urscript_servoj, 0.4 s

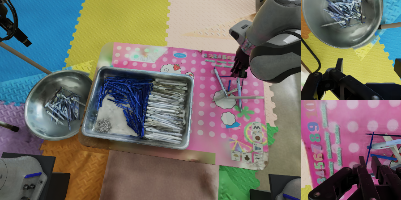R joints -2 18 24 -140 -17 155 -48, 443 -278 315, 0 0 -100, -99 11 0, 19. L joints -20 -3 26 -141 2 138 38, 468 524 440, 0 0 -100, 57 82 0, 89. Camera 51 -8 984, 36 7 -93, 8 -100 -5
servoj([-0.0384, 0.3131, 0.4228, -2.4371, -0.3008, 2.7031, -0.8433]) # right
rq_move(201) # right
servoj([-0.3530, -0.0584, 0.4601, -2.4642, 0.0352, 2.4113, 0.6644]) # left
rq_move(0) # left

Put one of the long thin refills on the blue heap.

servoj([-0.0078, 0.3291, 0.3925, -2.4486, -0.3149, 2.7366, -0.8032]) # right
